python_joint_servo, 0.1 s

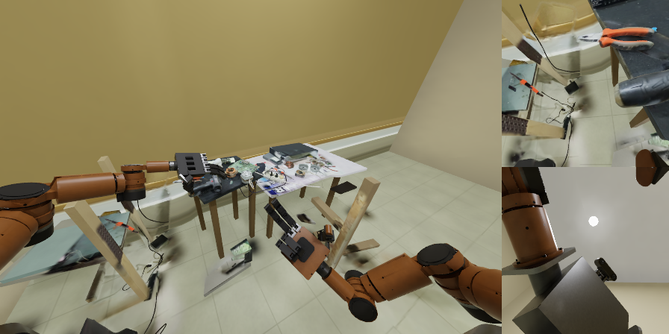R joints 129 -69 -15 68 -92 -82 122, 422 -176 229, -36 0 93, -15 -99 -5, 150, tips -94 -45 167, -184 -206 116, -160 -231 112, -37 -90 42, -19 -109 35. L joints 16 44 3 -61 -20 -21 -36, 782 277 119, 17 25 -95, 89 -45 5, 151, tips -95 46 167, -183 207 115, -160 232 111, -36 90 44, -18 109 35. Torso joints 417. Base. Camera 91 -1 657, 85 0 -53, 0 -100 0
right.servo_j([2.260, -1.207, -0.262, 1.180, -1.609, -1.425, 2.122])
right.gripper.move(0.150)
right.move_thumb(-0.094, -0.045, 0.167)
right.move_index(-0.184, -0.206, 0.116)
right.move_middle(-0.160, -0.231, 0.112)
right.move_ring(-0.037, -0.090, 0.042)
right.move_little(-0.019, -0.109, 0.035)
left.servo_j([0.273, 0.772, 0.050, -1.062, -0.345, -0.360, -0.637])
left.gripper.move(0.151)
left.move_thumb(-0.095, 0.046, 0.167)
left.move_index(-0.183, 0.207, 0.115)
left.move_middle(-0.160, 0.232, 0.111)
left.move_ring(-0.036, 0.090, 0.044)
left.move_little(-0.018, 0.109, 0.035)
torso.move(0.417)
base.move(0.000, 0.000, 0.000)

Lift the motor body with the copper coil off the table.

right.move_thumb(-0.094, -0.046, 0.167)
right.move_ring(-0.038, -0.091, 0.042)
left.move_middle(-0.159, 0.232, 0.111)
base.move(0.007, 0.005, -0.019)
